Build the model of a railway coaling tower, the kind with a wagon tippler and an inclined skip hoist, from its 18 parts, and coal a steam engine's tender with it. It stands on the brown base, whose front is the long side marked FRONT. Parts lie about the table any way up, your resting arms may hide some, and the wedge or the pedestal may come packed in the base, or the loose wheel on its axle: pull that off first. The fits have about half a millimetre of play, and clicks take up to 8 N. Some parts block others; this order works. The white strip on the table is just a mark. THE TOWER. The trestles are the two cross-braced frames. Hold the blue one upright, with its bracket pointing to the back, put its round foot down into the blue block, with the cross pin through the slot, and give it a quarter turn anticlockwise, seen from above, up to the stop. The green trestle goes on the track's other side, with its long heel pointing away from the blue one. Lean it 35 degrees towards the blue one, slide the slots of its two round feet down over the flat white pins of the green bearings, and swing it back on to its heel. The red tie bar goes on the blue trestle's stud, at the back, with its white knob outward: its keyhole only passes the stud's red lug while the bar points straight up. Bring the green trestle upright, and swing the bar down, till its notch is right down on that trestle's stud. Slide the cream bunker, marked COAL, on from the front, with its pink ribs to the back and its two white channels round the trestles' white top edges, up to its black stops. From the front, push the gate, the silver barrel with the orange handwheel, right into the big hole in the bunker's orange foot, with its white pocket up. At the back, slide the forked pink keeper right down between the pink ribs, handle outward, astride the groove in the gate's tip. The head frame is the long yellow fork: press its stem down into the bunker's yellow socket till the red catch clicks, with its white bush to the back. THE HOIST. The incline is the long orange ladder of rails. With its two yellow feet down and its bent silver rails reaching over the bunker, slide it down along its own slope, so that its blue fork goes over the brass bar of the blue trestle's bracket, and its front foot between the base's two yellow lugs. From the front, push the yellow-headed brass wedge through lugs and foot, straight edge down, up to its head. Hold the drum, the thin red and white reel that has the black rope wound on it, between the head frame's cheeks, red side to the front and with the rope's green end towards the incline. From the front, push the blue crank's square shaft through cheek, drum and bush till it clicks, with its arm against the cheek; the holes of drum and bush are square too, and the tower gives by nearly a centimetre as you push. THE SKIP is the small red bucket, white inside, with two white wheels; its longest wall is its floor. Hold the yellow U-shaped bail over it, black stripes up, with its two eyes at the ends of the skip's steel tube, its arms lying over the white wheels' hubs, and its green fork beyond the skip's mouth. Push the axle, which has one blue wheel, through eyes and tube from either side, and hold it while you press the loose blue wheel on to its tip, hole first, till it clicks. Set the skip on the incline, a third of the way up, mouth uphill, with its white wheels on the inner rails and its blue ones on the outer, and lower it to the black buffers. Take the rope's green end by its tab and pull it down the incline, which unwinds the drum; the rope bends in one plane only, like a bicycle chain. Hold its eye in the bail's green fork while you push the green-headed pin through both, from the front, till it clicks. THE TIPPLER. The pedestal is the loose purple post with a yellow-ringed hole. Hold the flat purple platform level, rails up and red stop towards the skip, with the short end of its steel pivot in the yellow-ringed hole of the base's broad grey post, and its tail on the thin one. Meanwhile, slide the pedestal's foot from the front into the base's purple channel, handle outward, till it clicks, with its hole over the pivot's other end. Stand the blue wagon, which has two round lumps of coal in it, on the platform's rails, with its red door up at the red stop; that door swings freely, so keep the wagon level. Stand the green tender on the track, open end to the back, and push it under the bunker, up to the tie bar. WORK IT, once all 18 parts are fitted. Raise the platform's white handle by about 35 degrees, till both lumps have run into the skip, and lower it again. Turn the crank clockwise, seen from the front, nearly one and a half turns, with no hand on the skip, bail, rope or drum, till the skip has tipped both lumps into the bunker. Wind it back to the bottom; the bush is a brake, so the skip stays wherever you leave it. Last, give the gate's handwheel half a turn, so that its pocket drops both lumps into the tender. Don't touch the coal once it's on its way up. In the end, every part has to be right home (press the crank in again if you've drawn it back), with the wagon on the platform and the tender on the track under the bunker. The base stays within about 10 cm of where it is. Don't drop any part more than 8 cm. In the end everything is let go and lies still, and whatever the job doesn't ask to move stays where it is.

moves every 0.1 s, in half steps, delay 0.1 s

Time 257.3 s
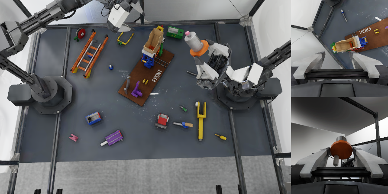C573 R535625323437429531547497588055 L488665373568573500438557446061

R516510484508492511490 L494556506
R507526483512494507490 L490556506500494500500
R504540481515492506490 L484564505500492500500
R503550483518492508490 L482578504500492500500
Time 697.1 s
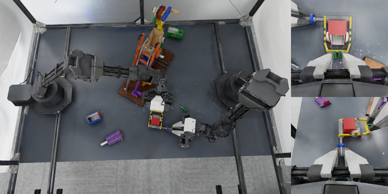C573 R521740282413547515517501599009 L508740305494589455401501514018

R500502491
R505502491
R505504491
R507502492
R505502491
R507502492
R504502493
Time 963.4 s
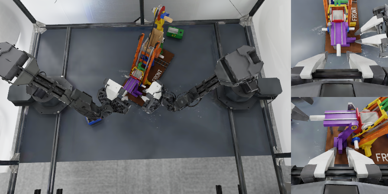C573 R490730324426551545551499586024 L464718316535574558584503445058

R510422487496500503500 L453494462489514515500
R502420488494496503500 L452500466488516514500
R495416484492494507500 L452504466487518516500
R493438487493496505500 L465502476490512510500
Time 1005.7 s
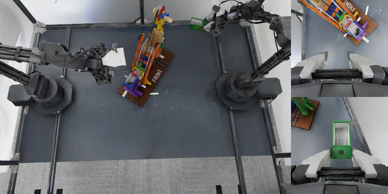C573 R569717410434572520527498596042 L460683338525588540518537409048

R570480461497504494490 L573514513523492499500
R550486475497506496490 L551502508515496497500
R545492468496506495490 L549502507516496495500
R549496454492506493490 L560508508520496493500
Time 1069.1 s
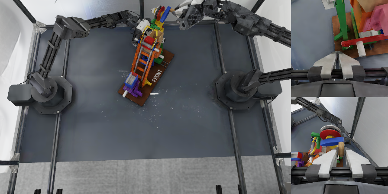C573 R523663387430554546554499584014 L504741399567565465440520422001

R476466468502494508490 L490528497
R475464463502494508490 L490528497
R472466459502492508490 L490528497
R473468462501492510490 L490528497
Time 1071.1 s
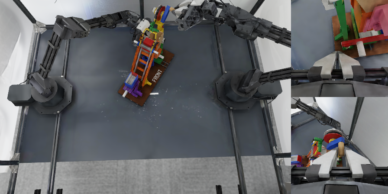C573 R522660386431551552558496581014 L504741399567565465440520422001

R493492496 L490528497
R495492497 L490528497
R496490495 L489530496
R495494497 L490528497
R495492497 L489530496
R495494497 L490530497
R496494495 L490528497
R496494495 L489530496
R497494496 L490530494
R497494496 L489530496
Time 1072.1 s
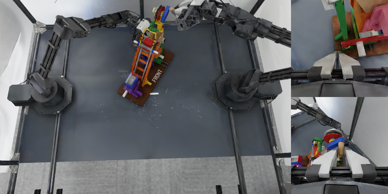C573 R522660386431550551558497581013 L504741399567565465440520422001

R498494499 L489530496
R498496499 L490528497
R498496499 L489530496
R499496497 L490528497
L489530496
L490528497
L489530496
L490528497
L489530496
L490528497
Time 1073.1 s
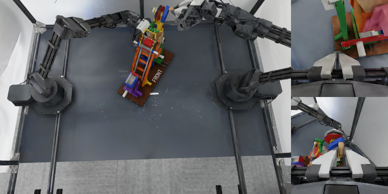C573 R522660385430550551558497582013 L504741399567565465440520422001

L490528497
L490528497
R497498496 L490528497
R495498493 L490528497
R491496488499498502490 L490528497
R490498485 L490528497
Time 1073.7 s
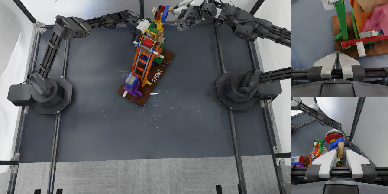C573 R521659385430549551558497581013 L504741399567565465440520422001

R489498482 L490528497
R487496482 L490528497
R487498482 L490528497
R490500485 L490528497
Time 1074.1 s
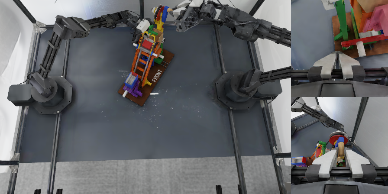C573 R519658381428549550557499582013 L504741399567565465440520422001

R493500492 L490528497
R496500495 L490530494
R496502495 L490528497
R496502495 L489530496
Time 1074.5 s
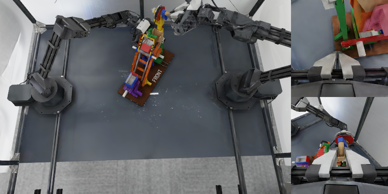C573 R517658378429549550557499582013 L504741399567565465440520422001

R494504494 L490530494
R495504493 L489530496
R492506489 L489530496
R492508489 L489530496
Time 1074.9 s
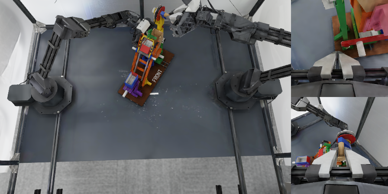C573 R516659377429549551558499582013 L504741399567565465440520422001

R492510486 L491528495
R491514483 L489530496
R491516483 L490528497
R492516486 L489530496
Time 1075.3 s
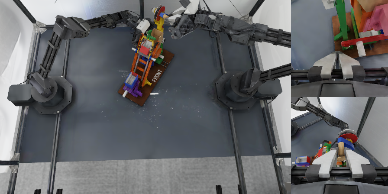C573 R516660376430549552558498581013 L504741399567565465440520422001

R492518486 L490530494
R492520486 L489530496
R491522488 L489530496
R492524489 L489530496
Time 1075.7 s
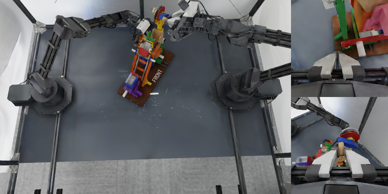C573 R515662375430549552558498581013 L504741399567565465440520422001

R492526489 L489530496
R495526493 L490528497
R495528493 L489530496
R497528494 L490530494
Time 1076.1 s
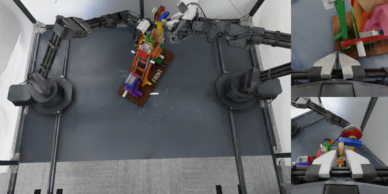C573 R514664374429548551558499581013 L504741399567565465440520422001

R497530496 L489530496
R500532500 L489530496
R500532500 L489530496
R501532503 L489530496
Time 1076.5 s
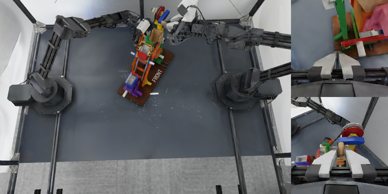C573 R514666374429548551558499582013 L504741399567565465440520422001

R503532506 L489530496
R504534509 L489530496
R508534511 L489530496
R508534514 L490530494
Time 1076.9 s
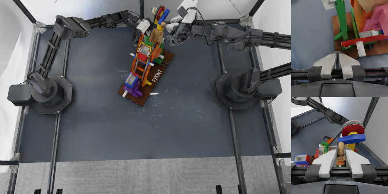C573 R514668375428547551557499582013 L504741399567565465440520422001

R512534516 L490528497
R513532518 L489530496
R514532519498502495490 L490528497
R517532523499502493490 L490528497
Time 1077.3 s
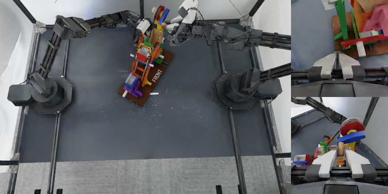C573 R515670376427547550556500583013 L504741399567565465440520422001

R518528526499504493490 L490528497
R519526527499504493490 L490528497
R519526527499504493490 L490528497
R523526529501504494490 L491528495
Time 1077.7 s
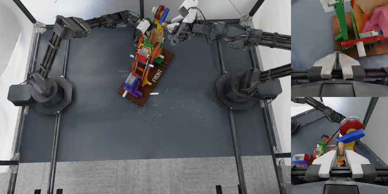C573 R515671377427547549555500583014 L504741399567565465440520422001

R524522532500506496490 L490528497
R526520535499506493490 L490528497
R527516538499506493490 L490528497
R528514536500508496490 L490528497
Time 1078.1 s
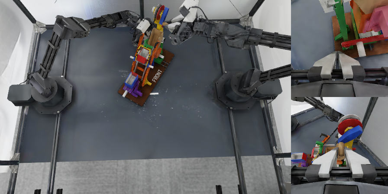C573 R516672379427548548554499584014 L504741399567565465440520422001

R526508535499508497490 L490530494
R526502535499508497490 L490528497
R529500539499508497490 L490530494
R529494539501510498490 L489530496
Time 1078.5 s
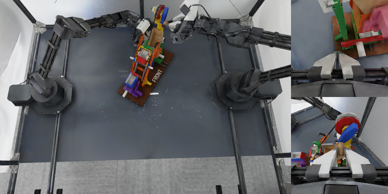C573 R518673380427550547553499585014 L504741399567565465440520422001

R527488538501510498490 L489530496
R527484538503510499490 L489530496
R528478541502510501490 L489530496
R528474541503510502490 L489530496
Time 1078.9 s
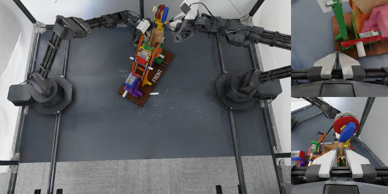C573 R518673381427551546553500585013 L504741399567565465440520422001

R528470541503510502490 L489530496
R500500500500500500490 L489530496
L489530496
R501496503 L489530496
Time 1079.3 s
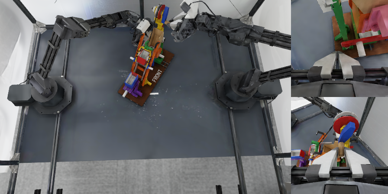C573 R518673380427552544552501585013 L504741399567565465440520422001

R508496511 L489530496
R509502512501502498490 L489530496
R507508508 L489530496
R509506509 L490528497
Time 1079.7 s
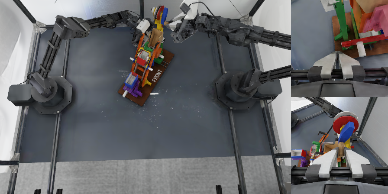C573 R518673379427552544552501585013 L504741399567565465440520422001

R509506512 L491530495
R509506512 L489530496
R508504511 L490528497
R509506512 L490528497
R509506512 L490528497
R509504509 L490530494
R507504508 L490530494
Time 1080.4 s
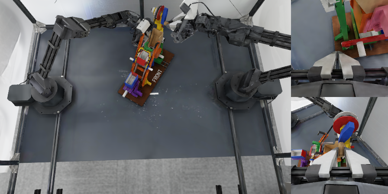C573 R518673380427552544552501585013 L504741399567565465440520422001

R505502507 L490528497
R506502506 L489530496
R506504506 L490528497
R503502504 L489530496
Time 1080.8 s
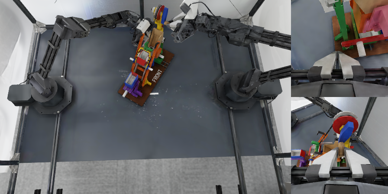C573 R518673380427552545552500585013 L504741399567565465440520422001

R505502503 L489530496
R503502502 L489530496
L489530496
L489530496
L489530496
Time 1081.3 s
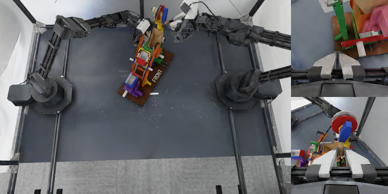C573 R518673381427552545552500585013 L504741399567565465440520422001

L489530496
L489530496
L489530496
R503500504 L489530496
R506500510 L489530496
R510500515501502498490 L489530496
R509498517 L489530496
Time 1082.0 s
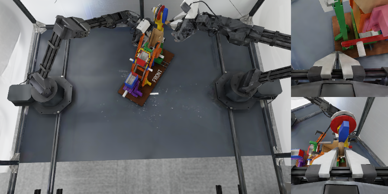C573 R519674382428552545553500585013 L504741399567565465440520422001

R507496516 L490530494
R504498509 L489530496
R504496509 L489530496
R505496512 L489530496
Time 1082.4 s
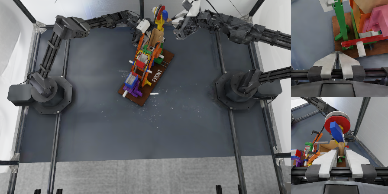C573 R521674384428552546553499585013 L504741399567565465440520422001

R507498516 L489530496
R506496517 L489530496
R505492516 L489530496
R503490515 L489530496
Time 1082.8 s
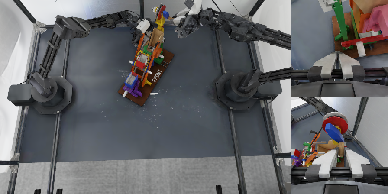C573 R522673386428552545553499585013 L504741399567565465440520422001

R506490517 L489530496
R506490517 L490530497
R506486517 L489530496
R505484516 L490528497
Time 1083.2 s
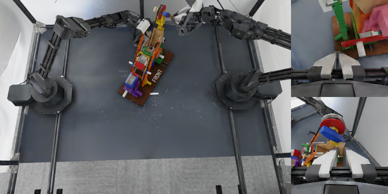C573 R523672388428553545552499585013 L504741399567565465440520422001

R505482516 L489530496
R505484516 L490530494
R505480516 L489530496
R504476514 L489530496
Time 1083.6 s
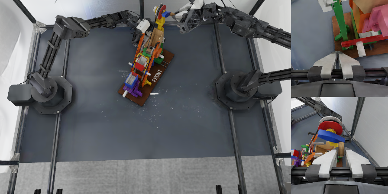C573 R524670389428553545552500585014 L504741399567565465440520422001

R502476513 L489530496
R502476513 L489530496
R501472510 L490528497
R501470510 L489530496
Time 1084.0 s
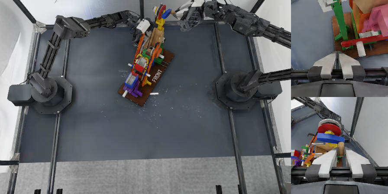C573 R525668390428554544553500585014 L504741399567565465440520422001

R500468509 L490528497
R498468508504502505490 L490528497
R498468503504502505490 L490528497
R495466502504502505490 L490530494
